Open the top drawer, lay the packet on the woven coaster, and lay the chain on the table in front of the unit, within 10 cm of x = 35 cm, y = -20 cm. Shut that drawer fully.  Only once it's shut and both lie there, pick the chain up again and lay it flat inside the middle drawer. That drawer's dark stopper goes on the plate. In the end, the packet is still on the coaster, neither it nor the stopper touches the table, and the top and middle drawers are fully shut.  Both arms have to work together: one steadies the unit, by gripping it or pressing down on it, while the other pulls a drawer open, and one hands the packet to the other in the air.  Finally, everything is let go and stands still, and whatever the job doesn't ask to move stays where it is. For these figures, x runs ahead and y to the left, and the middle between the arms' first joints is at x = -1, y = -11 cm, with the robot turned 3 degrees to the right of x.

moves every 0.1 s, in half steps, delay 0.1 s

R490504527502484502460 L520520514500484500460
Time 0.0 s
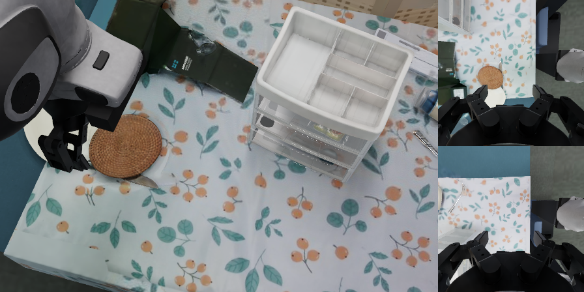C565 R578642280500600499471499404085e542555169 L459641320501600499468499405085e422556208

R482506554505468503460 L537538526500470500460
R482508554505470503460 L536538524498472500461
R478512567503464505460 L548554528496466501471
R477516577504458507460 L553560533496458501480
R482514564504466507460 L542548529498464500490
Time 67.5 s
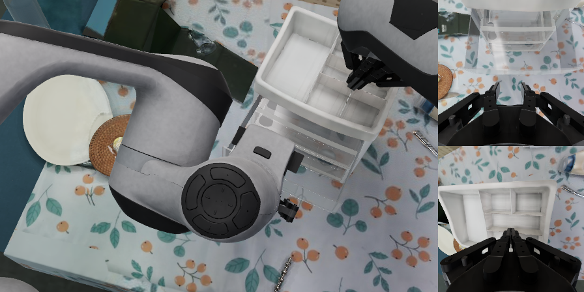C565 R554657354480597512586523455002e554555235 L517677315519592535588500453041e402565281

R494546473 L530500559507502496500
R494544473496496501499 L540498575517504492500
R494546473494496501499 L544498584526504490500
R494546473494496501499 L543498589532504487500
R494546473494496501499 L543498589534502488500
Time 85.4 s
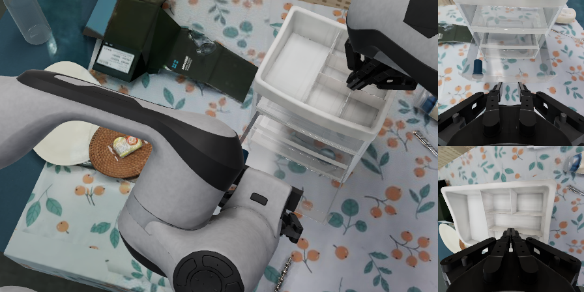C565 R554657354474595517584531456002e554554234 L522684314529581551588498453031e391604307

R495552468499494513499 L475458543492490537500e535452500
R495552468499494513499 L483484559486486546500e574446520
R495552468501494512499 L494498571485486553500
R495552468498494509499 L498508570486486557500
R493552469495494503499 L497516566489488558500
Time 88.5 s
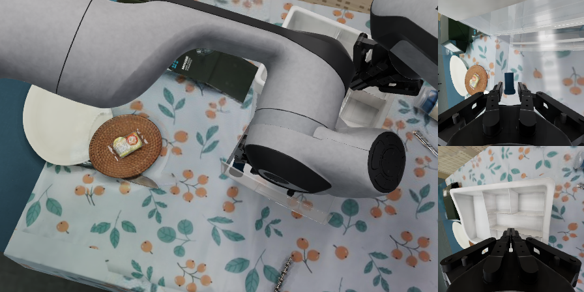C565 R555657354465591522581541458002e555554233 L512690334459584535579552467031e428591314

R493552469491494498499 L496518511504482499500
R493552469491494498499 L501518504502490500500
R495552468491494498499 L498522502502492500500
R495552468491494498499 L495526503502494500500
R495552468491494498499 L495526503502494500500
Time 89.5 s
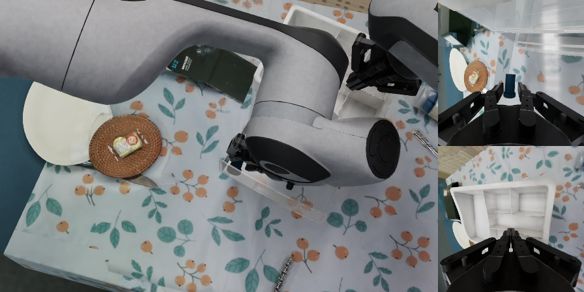C565 R554657354465591522581542458002e555553232 L510692336456584532581553474031e428592314

R497552468491494498499 L503522503503496495469
R499552467491494498499 L507520503501498496473
R499552469491494498499 L506522501501498496478
R499552469491494498499 L504522501501498496479
R499552469491494498499 L504522501501498496479
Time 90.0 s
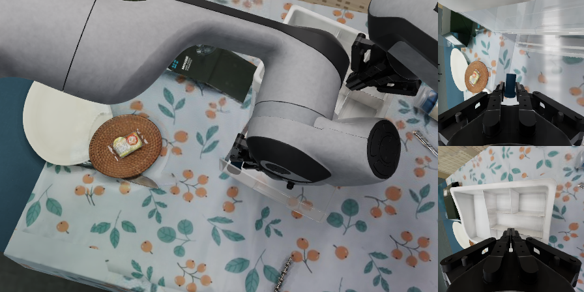C565 R554657354465591523581542458002e555553232 L510692336455583533581553475022e428592314

R499552469491494498499 L504522501501498496479
R499552469491494498499 L504522499
R499552469491494498499 L504522499
R499552469491494498499 L504522499
R499552469491494498499 L504522499
R499552469491494498499 L504522499
R499552469491494498499 L504522499
R499552469491494498499 L504522499
R499552469491494498499 L504522499
R499552469491494498499 L504522499
R499552469491494498499 L504522499
R499552469491494498499 L504522499
R499552469491494498499 L504522499
R499552469491494498499 L507500496
R499552469491494498499 L508476492
R499552469491494498499 L512464491499504486490
R499552467491494498499 L514452491499512478490
R499552467491494498499 L512448491497518470490e420472473
R499552467491494498499 L508452488497522468490e405476469
R499552467491494498499 L506456490499526467490
R499552467491494498499 L506456490501528467490
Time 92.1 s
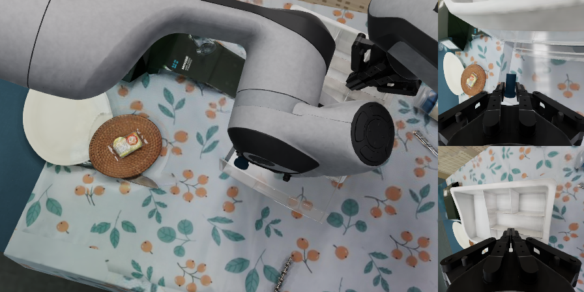C565 R554657354465591523581542458002e555553232 L513685336468589533585542469022e419590311

R499552467491494498499 L506446492505526460490
R499552467491494498499 L506436492508524453490
R499552467491494498499 L480438503505524452490
R499552467491494498499 L456444512503524452490
R499552467491494498499 L435468519498522464490e335560423
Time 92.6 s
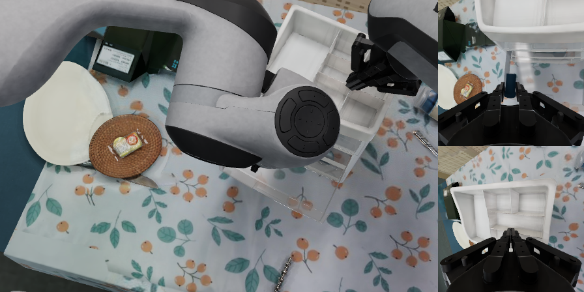C565 R554657354465591523581542458002e555553232 L511675337492592538588525459022e400589304

R499552467491494498499 L423486522494520473490e357560424
R499552467491494498499 L425498523494518481490
R499552467491494498499 L454496513497516486490
R498536474491494498499 L458498514498516490490
R499518478491494498499 L457502516498518492490
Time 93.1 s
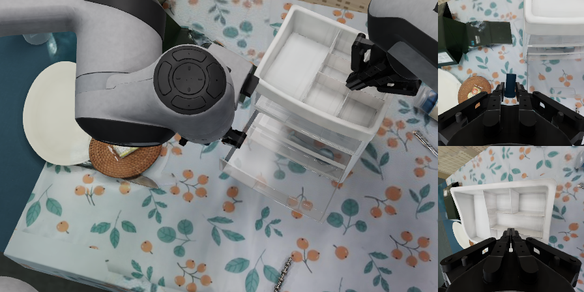C565 R554657354465591523581542458002e555553232 L495675343504594533586513451022e378596291

R498502484491494498499 L444506523498518492490
R498502484491494498499 L457502518498514492490
R500486490491494498499 L450502522498514490490e451528446
R499468496491494498499 L446502523498514490490e452526441
R502452502491494498499 L434504525496516491490
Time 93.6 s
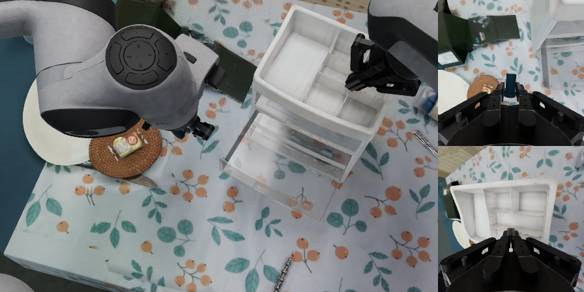C565 R553657353464591521581541458002e555553232 L484677347506596529582512444022e370600283

R505456505493496497499 L451500518496512493490
R494466475495498497525 L451500518496512491490
R481480443495498497525 L452500521496514491490
R468486413493498497521 L443502528494516491490
R472486414495500497513 L456498524496512491490e477518462
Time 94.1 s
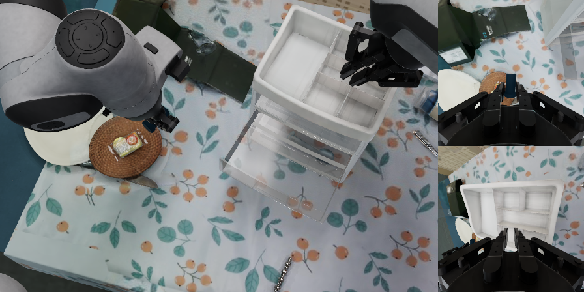C565 R551653353463591520581542459018e555553231 L470680352507597525578510439022e364602274

R470486406497500495500 L451498530496512491490e479516462
R469488402498502492500 L448500531496514493490
R464492395498502492500 L438502535494514493490
R474494412498502492500 L453498529496512493490
R477500409499502486500 L450498532496512493490
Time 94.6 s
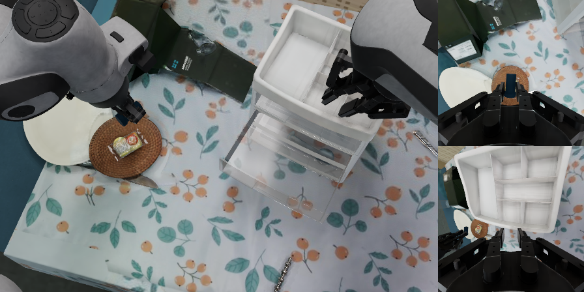C565 R544653339463591518581541459027e553550220 L457683357508598519574507434022e360604268

R480508406500502482500 L448500533496514493490
R478516396499502478500 L438502535496514493490e488512474
R482512412497500480500 L451500530496512493490e491510479
R484514411499502478500 L448502531496512493490
R488518410499502476500 L444504533496512493490
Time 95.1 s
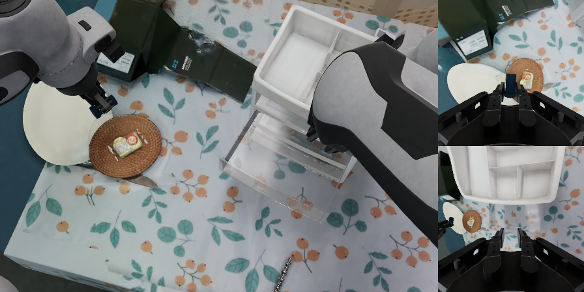C565 R538656326470594516584534458027e551548208 L444685362509599514570504429021e358606264

R486524403498502472500 L437508537497512495490
R491518418499502478500 L452504532499510494490
R491518416500502475500 L451514530499510494490e495512495
R492520413500504473500 L453526529499508494490e496514499
R491526406500504471500 L448536533499508494490
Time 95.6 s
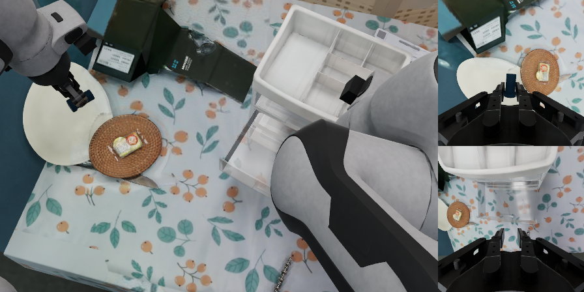C565 R533662312480597514587524457027e549548198 L432689367510599511566502425021e358607262

R495520423500502475500 L462528529501506494490
R497520423502502475500 L464534533503506493490
R498522420502502473500 L469542534503504493490
R494528411502504471500 L466554539505504493490
R499522426502504475500 L479546536505504493490
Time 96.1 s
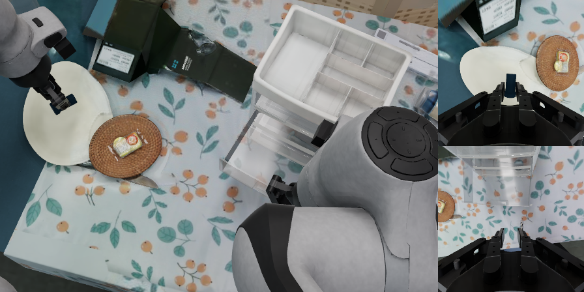C565 R528667299492599512589512456027e546549189 L421697370510599508565499424021e357609262

R505538439503502479500 L495528532507504494490e499524515
R510554453504502481500 L513508528507504494490e501516514
R511574457502502481500 L518496525507504496490
R511558469501502485500 L518492523508504498490
R510568481499502488500 L515492521508504498490
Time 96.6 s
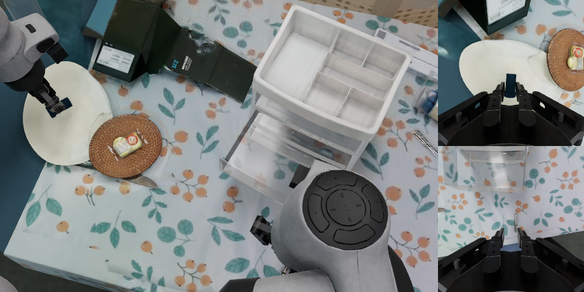C565 R526676288502599512589504456027e544550186 L417703372512599507565498424021e357611263

R511576495500502492500 L513494520508504498490
R513588501501502494500 L510494516506502499490
R513580501 L507496511
R508576500 L503498505
R504566501
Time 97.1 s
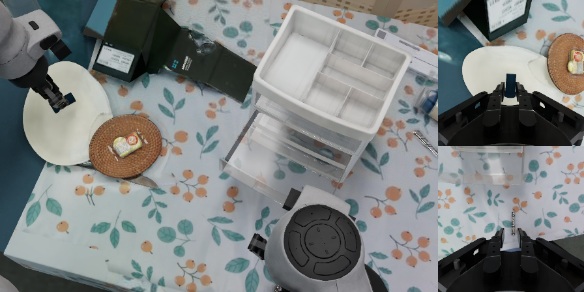C565 R527689287504599513589502455027e542549197 L419702374512599510564499423021e357611264

R502558502
R502550502
R502542502
R501534504
R499528504
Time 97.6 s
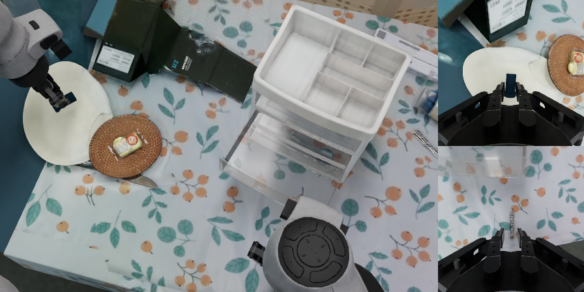C565 R527698286505599513589501455027e542549211 L419702374513599510564499423021e357612264

R499524506
R499524506
R499524506
R499518504
R499512504
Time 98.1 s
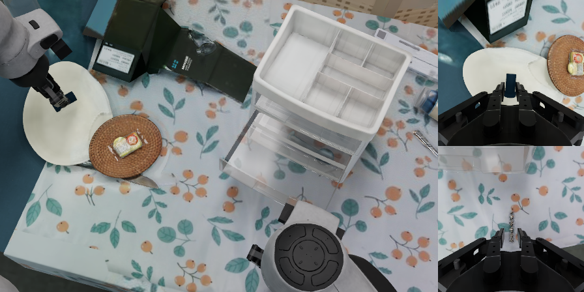C565 R527702286506599513589501455027e545550219 L419702374513599510564499423021e357612264

R499506506
R501502506
R501502506
R503502503
R505502503
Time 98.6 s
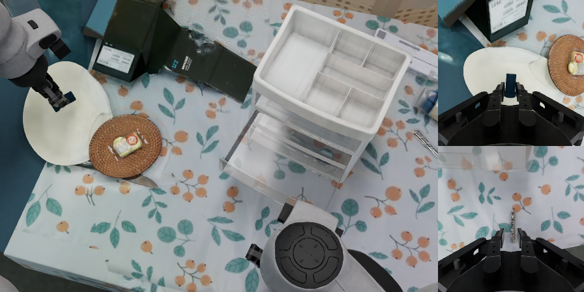C565 R527703287505599513589501455027e547550222 L419702374513599510564499423021e357612264

R504502501
hold
hold
hold
hold
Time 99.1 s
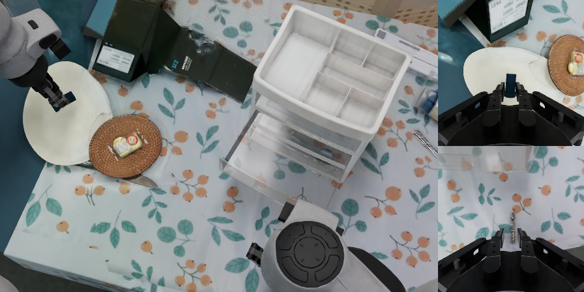C565 R527703287505599513589502455027e548550222 L419702374513599510564499423021e357612264

hold
hold
hold
hold
R502514500 L500512500
R503528497500498498500 L500522500
